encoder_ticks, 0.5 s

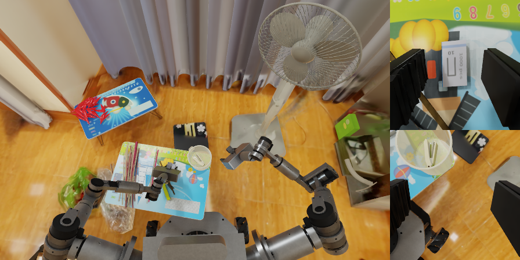R joints 134 -69 -112 -98 45 93 16, 399 -183 273, 32 25 -91, 63 -77 0, 72. L joints 44 87 4 -65 -11 50 -101, 411 133 49, 49 -14 -86, -27 -96 0, 47. Camera 4 -15 1507, 41 0 -91, -4 -100 -2
3578,1261,769,934,2556,3105,2228,72,2546,3033,2092,1311,1921,2616,901,47

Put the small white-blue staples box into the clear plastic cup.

3577,1259,769,937,2560,3101,2226,72,2541,3050,2110,1372,1908,2566,912,46
